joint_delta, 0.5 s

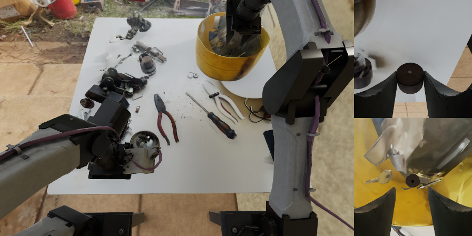R joints 4 145 153 -74 0 5, 534 -187 140, 41 3 -91, 0 -100 -4, 46. L joints -21 74 34 -51 0 69, 160 202 27, -1 0 -100, -100 0 1, 37. Camera 57 3 559, 43 0 -90, -1 -100 0

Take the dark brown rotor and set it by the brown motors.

R501496433547499501501 L500503498504500500463
